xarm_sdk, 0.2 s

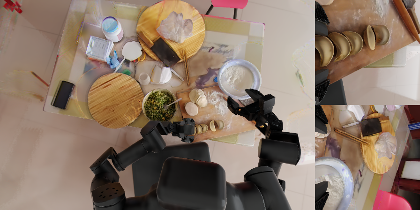R 372 -331 258, 78 21 -58, 26 -97 0, 82. L 213 -140 43, -14 -70 -70, -98 20 0, 61. Camera 221 68 1149, 15 -2 -99, -13 -99 0
right.set_servo_cartesian([372.4, -330.9, 258.4, -179.8, -54.3, 15.0])
right.set_gripper_position(850)
left.set_servo_cartesian([213.4, -140.2, 42.7, 179.9, -45.9, -101.3])
left.set_gripper_position(627)

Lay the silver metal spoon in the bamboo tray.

left.set_servo_cartesian([213.5, -140.2, 49.6, 180.0, -45.9, -101.4])
left.set_gripper_position(640)
